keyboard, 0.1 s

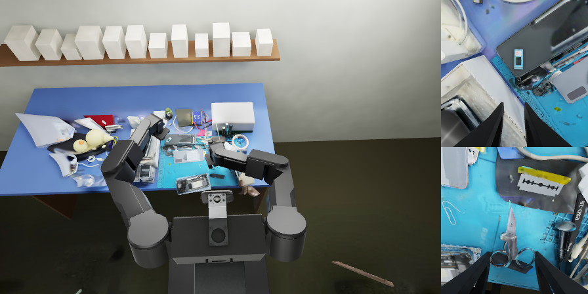R -9 1248 643, -1 100 -1, 95 1 32, 50. L -298 1186 778, 0 99 14, 83 8 -55, 24. Camera 1287, 1 85 52, 100 -1 0

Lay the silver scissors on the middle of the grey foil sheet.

R> d2 r3 w5 q9 x4 L> x1
